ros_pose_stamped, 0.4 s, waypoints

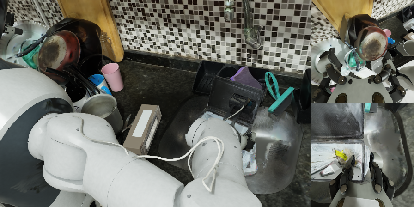R 380 -427 30, 69 -8 -72, -13 -99 -2, 42. L 357 445 335, 75 -31 -58, -39 -92 -1, 121. Camera -140 -598 731, 54 50 -68, 51 -83 -21
right_pose: {position: {x: 0.3803, y: -0.4274, z: 0.0301}, orientation: {x: 0.926, y: -0.065, z: 0.372, w: 0.014}}
right_gripper: {position: 0.0420}
left_pose: {position: {x: 0.3569, y: 0.4448, z: 0.3353}, orientation: {x: 0.871, y: -0.180, z: 0.450, w: 0.085}}
left_gripper: {position: 0.1206}

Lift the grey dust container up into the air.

right_pose: {position: {x: 0.3571, y: -0.4110, z: 0.0904}, orientation: {x: 0.930, y: -0.058, z: 0.362, w: 0.004}}
right_gripper: {position: 0.0424}
left_pose: {position: {x: 0.3628, y: 0.3788, z: 0.3526}, orientation: {x: 0.869, y: -0.150, z: 0.439, w: 0.174}}
